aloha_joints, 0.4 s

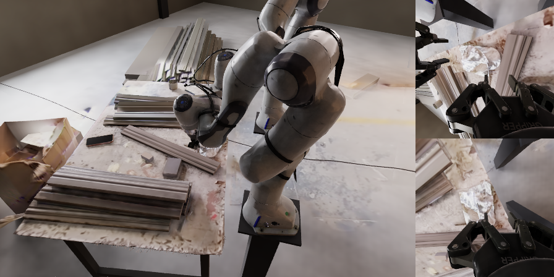R joints 48 -25 -1 -165 0 140 -24, 231 -62 150, 0 -1 -100, -94 35 0, 50. L joints -43 -20 17 -165 -43 150 19, 309 84 143, -4 -47 -88, 15 87 -46, 50. Camera 79 893 901, 17 -73 -66, -97 -23 0
[-0.753, -0.340, 0.298, -2.884, -0.751, 2.625, 0.327, 0.56, 0.829, -0.433, -0.023, -2.883, -0.007, 2.439, -0.424, 0.57]

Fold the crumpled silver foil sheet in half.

[-0.751, -0.345, 0.298, -2.884, -0.751, 2.623, 0.327, 0.56, 0.831, -0.423, -0.022, -2.885, -0.007, 2.448, -0.425, 0.57]
